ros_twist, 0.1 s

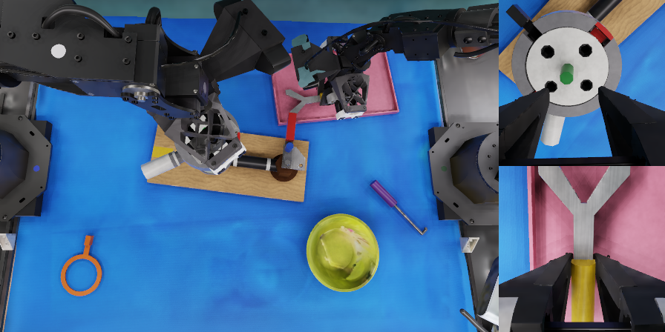R 154 -163 29, -5 21 -98, 98 18 -1, 15. L 17 55 233, 10 -12 -99, -77 -64 0, 34. Camera -129 7 668, 21 -3 -98, 1 -100 3

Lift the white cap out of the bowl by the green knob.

right_twist: {linear: {x: 0.000, y: 0.000, z: 0.000}, angular: {x: 0.00, y: 0.00, z: 0.00}}
right_gripper: {position: 0.000}
left_twist: {linear: {x: 0.006, y: 0.011, z: -0.022}, angular: {x: 0.02, y: 0.00, z: 0.04}}
left_gripper: {position: 0.034}
